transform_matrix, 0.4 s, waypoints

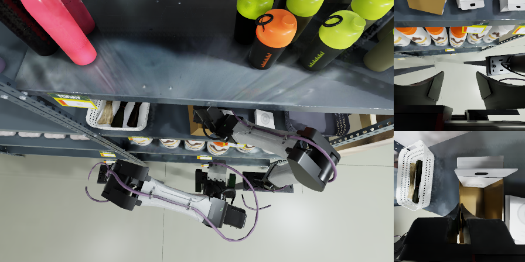R 272 12 94, 72 38 -58, 13 -90 -42, 3. L -3 -83 70, 72 -15 -68, -10 -99 12, 87. Camera -59 -11 831, 31 1 -95, 5 -100 0
right matrix: 0.684 0.129 0.718 0.272 -0.227 -0.898 0.378 0.012 0.694 -0.422 -0.584 0.094; gripper: 0.003
left matrix: 0.689 -0.095 0.719 -0.003 0.024 -0.988 -0.154 -0.083 0.725 0.123 -0.678 0.070; gripper: 0.087

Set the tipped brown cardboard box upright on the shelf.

right matrix: 0.638 0.052 0.769 0.278 -0.077 -0.988 0.131 0.013 0.766 -0.143 -0.626 0.083; gripper: 0.000
